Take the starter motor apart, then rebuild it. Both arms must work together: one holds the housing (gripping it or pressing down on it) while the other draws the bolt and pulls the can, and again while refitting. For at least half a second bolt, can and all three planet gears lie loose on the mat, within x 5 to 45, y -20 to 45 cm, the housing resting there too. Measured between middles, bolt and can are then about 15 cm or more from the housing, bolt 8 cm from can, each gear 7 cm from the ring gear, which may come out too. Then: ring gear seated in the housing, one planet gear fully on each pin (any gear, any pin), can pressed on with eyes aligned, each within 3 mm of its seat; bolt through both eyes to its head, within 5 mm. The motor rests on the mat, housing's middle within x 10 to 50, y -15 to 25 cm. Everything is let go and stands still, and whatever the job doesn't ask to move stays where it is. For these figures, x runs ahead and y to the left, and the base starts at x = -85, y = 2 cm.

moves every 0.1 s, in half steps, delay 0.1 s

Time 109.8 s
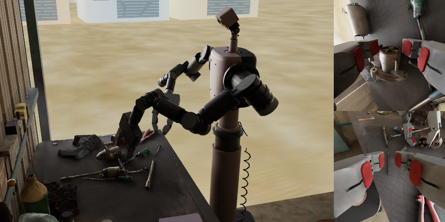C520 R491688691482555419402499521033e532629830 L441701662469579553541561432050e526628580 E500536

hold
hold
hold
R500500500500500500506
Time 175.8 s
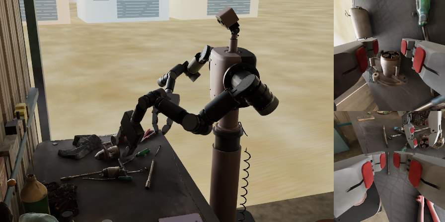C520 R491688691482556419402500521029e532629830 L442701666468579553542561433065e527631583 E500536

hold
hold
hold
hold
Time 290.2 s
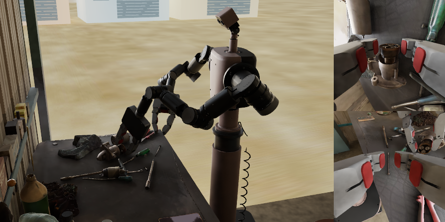C520 R491688691482555418402499521031e533629830 L442702671462585537560553440063e527629596 E500536

hold
R500502500500500500506
R500502500500500500506
hold
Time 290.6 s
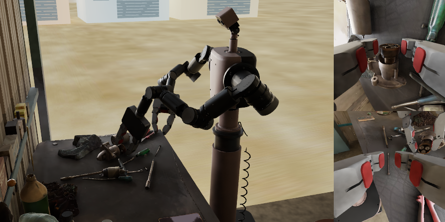C520 R491688691482555418402499521033e532629830 L442702671462585537560553440063e527629596 E500536

hold
hold
hold
hold
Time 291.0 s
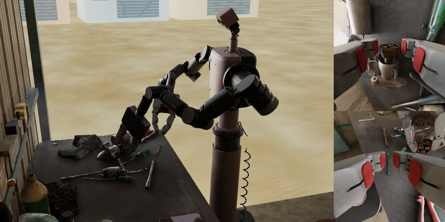C520 R491688691482555418402499521025e532629830 L442702671462585537560553440063e527629596 E500536

R500500500500500500506
hold
hold
hold
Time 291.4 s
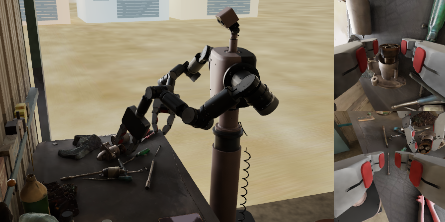C520 R491688691482555418402499521032e532629830 L442702671462585537560553440063e527629596 E500536

hold
hold
R500500502500500500507
R500500500500500500505
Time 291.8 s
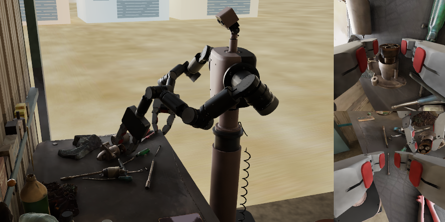C520 R491688691482555418402499521032e532629830 L442702671462585537560553440063e527629596 E500536

hold
hold
hold
hold
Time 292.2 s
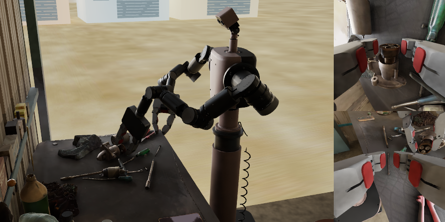C520 R491688691482555418402499521026e533629830 L442702671462585537560553440063e527629596 E500536

R500500500500500500507
hold
L502502504
L501506506498500498500
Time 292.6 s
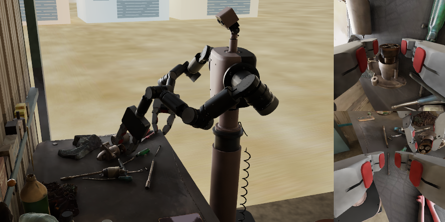C520 R491688691482555418402499521031e533629830 L443702671463585537560553440063e527628596 E500536

L501508506496498496500
L499504508496498496500
R502500500500500500506 L499504506
R502500500500500500505 L498504504
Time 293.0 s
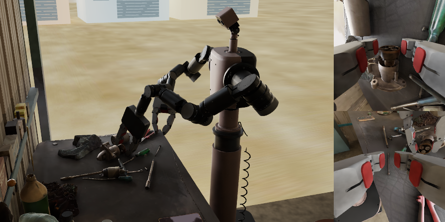C520 R491688691482555418402499521032e532629830 L443703672464587535562550440063e526625600 E500536

L498504502
L500500500
L500500500
L504498500
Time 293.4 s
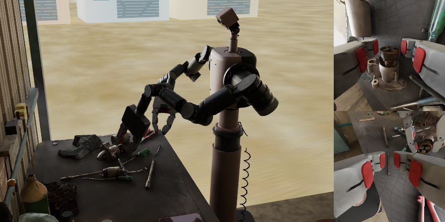C520 R491688691482555418402499521026e532629830 L443703673465587535562550440064e526625599 E500536

L504494498
R500502502500500500506
hold
hold
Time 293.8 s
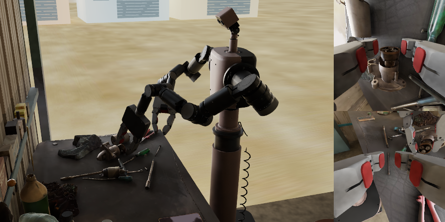C520 R491688691482555418402499521033e532629830 L444702673465587535562550440063e526625599 E500536

hold
hold
R500500500500500500505
R500500500500500500506
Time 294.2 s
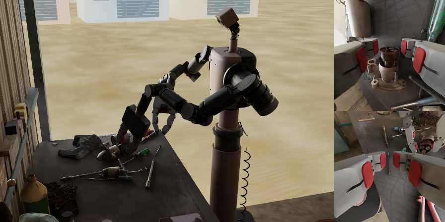C520 R491688691482555418402499521029e532629830 L444702673465587535562550440063e526625599 E500536

hold
hold
hold
hold
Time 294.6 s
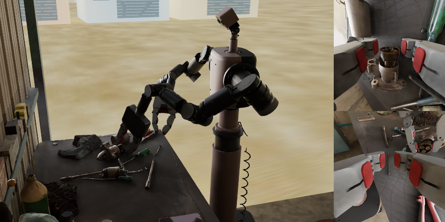C520 R491688691482555418402500521028e532629830 L444702673465587535562550440063e526625599 E500536

hold
R500500500500500500506
R500500500500502500506
hold
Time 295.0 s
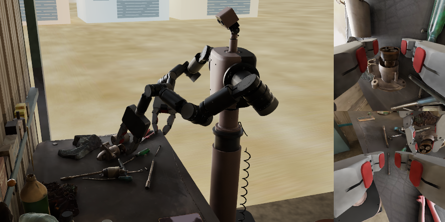C520 R491688691482555418402500521033e532629830 L444702673465587535562550440063e526625599 E500536

hold
hold
hold
R500500500500500500506
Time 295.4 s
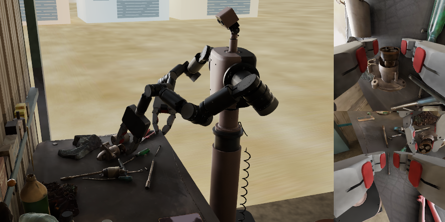C520 R491688691482555419402500521026e532629830 L444702673465587535562550440063e526625599 E500536

R500500500500500500506
hold
hold
hold
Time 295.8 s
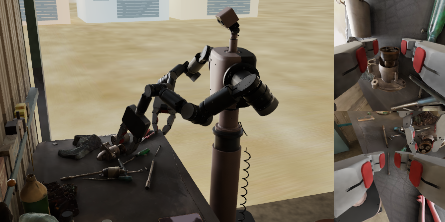C520 R491688691482555419402499521031e532629830 L444702673465587535562550440063e526625599 E500536

hold
R500500500500500500506
R500500500500500500506
hold
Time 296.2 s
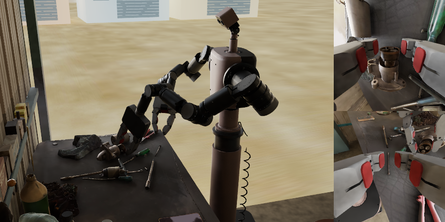C520 R491688691482555419402499521033e532629830 L444702673465587535562550440063e526625599 E500536

hold
hold
hold
R500500500500500500505
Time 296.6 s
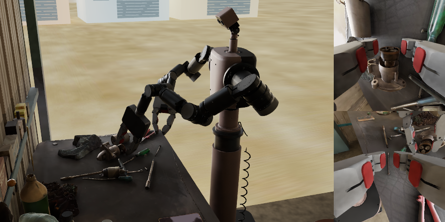C520 R491688691482555419402499521025e532629830 L444702673465587535562550440063e526625599 E500536

R500500502500500500506
hold
hold
hold
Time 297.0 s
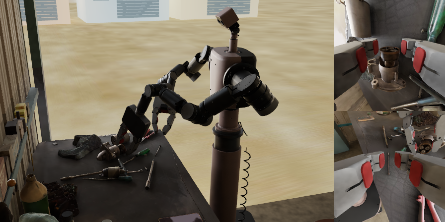C520 R491688691482555418402499521032e532629830 L444702673465587535562550440063e526625599 E500536

hold
hold
R500502500500500500507
R500500500500500500505
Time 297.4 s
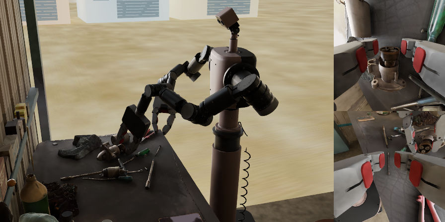C520 R491688691482555418402499521031e532629830 L444702673465587535562550440063e526625599 E500536

hold
hold
hold
hold
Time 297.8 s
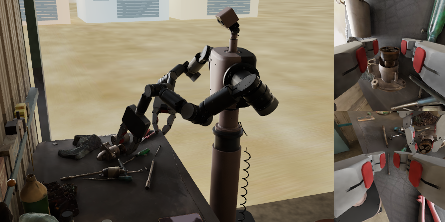C520 R491688691482555418402499521026e532629830 L444702673465587535562550440063e526625599 E500536

R500502500500500500506
R500500500500500500505
hold
hold
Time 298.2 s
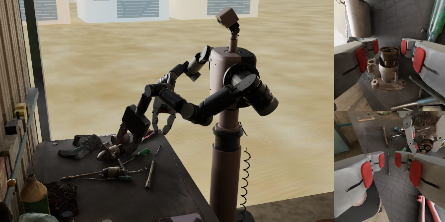C520 R491688691482555418402499521032e532629830 L444702673465587535562550440063e526625599 E500536

hold
hold
R500502500500500500505
R500500500500500500506
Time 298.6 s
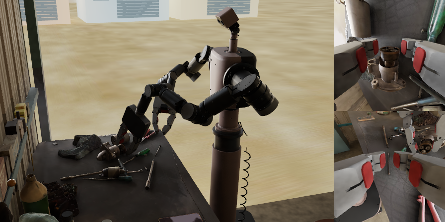C520 R491688691482555418402499521029e532629830 L444702673465587535562550440063e526625599 E500536

R500500500500500500505
hold
hold
hold
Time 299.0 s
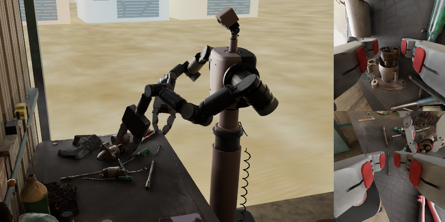C520 R491688691482555419402499521027e532629830 L444702673465587535562550440063e526625599 E500536

hold
R500500500500500500506
R500500500500500500506
L500500500496500498500
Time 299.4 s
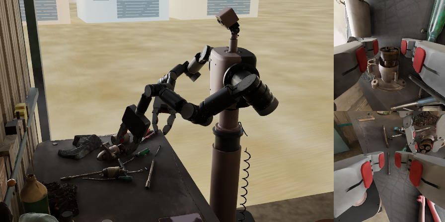C520 R491688691482555418402500521033e532629830 L444702673465587535562550440063e526625600 E500536

L498500500494500495500
L496498502494500495500
L498500500494500495500
R500500502500500500506 L500502500
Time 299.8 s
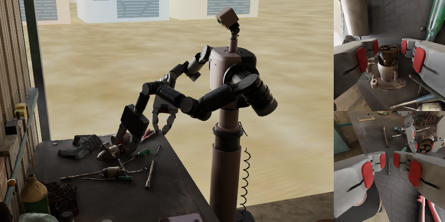C520 R491688691482555418402500521026e532629830 L443703672467589532564546438063e525620603 E500536

R500500502500500500505 L500502500
L500504500500500500495
L500502500500500500495
L500502500e496486500
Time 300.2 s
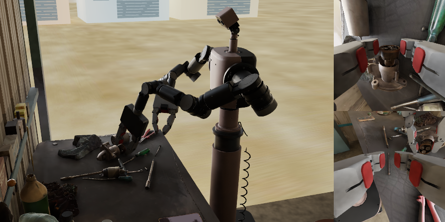C520 R491688691482555418402500521030e532629830 L443703672467589532564546438059e525618604 E500536

L500502500e496486502
R500500500500500500506 L500502496498500500496
R500502500500500500505 L502504500500500498495
L500502502500500500505
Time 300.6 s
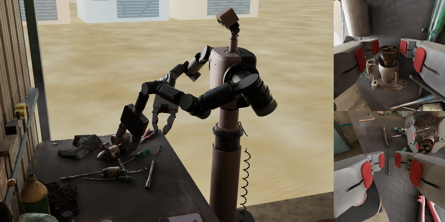C520 R491688691482555418402499521033e532629830 L443703672468589532564545438052e525617604 E500536

hold
L500502500
L500502500
R500500500500500500506 L500502502500500500496
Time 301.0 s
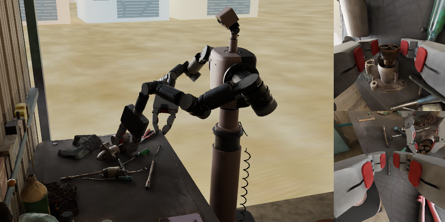C520 R491688691482555418402499521026e533629830 L443704672468589532564545438050e525617604 E500536

R500500500500500500506
L500502500500500500510
hold
Le499492506
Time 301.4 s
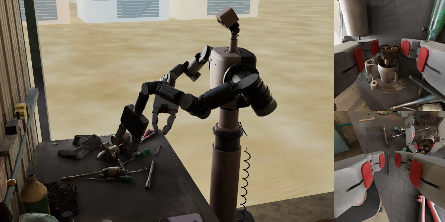C520 R491688691482555418402499521031e532629830 L443704672468589531564545438043e525617604 E500536

Le499492506
hold
R500500500500500500506 L498500500500500500505
R500500500500500500506
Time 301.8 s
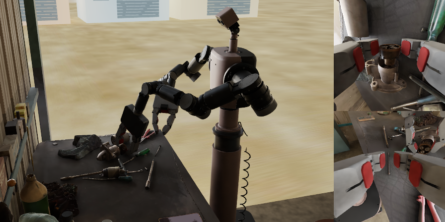C520 R491688691482555418402499521028e532629830 L443704673468589532564545438045e525617604 E500536

L500500502500502500506
hold
L500500500500500500511
hold
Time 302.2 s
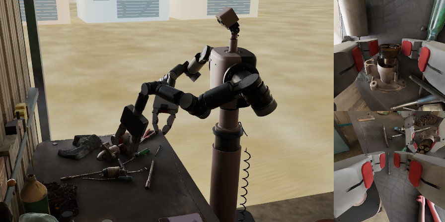C520 R491688691482555418402499521028e532629830 L443704672468589531564545437043e525616604 E500536

R500500500500500500506 L500500500500500500508
R500500500500500500505
L500502500500500500509
hold
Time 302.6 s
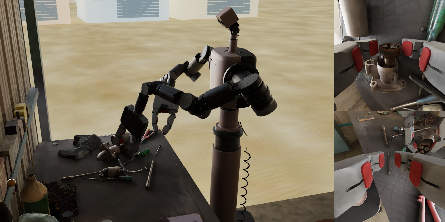C520 R491688691482555418402500521033e532629830 L443704672468589531564545438042e525616604 E500536

L500500500500500500507
hold
R500500500500500500506 L500500500500500500506
R500502500500500500506
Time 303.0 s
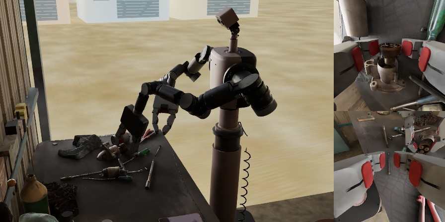C520 R491688691482555418402500521030e532629830 L443704672468589532564545438042e525616604 E500536

hold
hold
hold
hold
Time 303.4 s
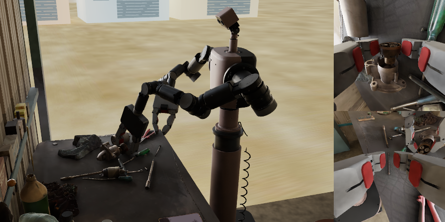C520 R491688691482555418402499521027e532629830 L443704672468589532564545438041e525616604 E500536

R500500500500500500506
R500500500500500500506 L500500502500500500507
hold
hold
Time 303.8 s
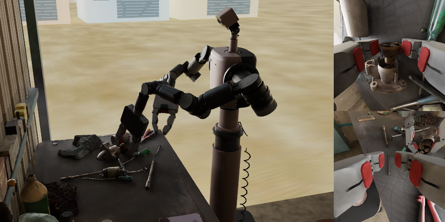C520 R491688691482555418402499521032e532629830 L443704673468589532564545438043e525616604 E500536

hold
hold
R500500500500500500506
R500500500500500500505
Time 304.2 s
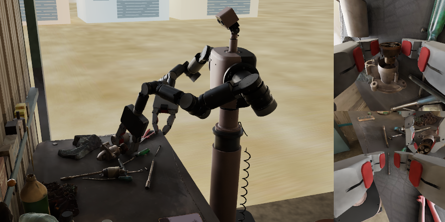C520 R491688691482555418402500521031e532629830 L443704673468589532564545438043e525616604 E500536

hold
hold
hold
hold
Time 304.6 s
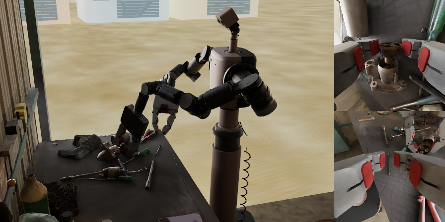C520 R491688691482555418402500521028e532629830 L443704673468589532564545438043e525616604 E500536

R500500502500500500505
R500500502500500500506
R500500500500500500505
hold
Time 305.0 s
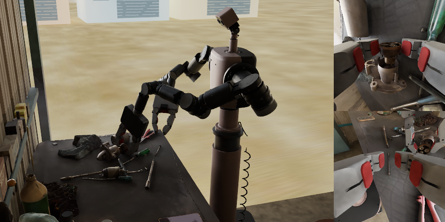C520 R491688691482555418402499521033e532629830 L443704673468589532564545438043e525616604 E500536

hold
hold
hold
R500500500500502500506
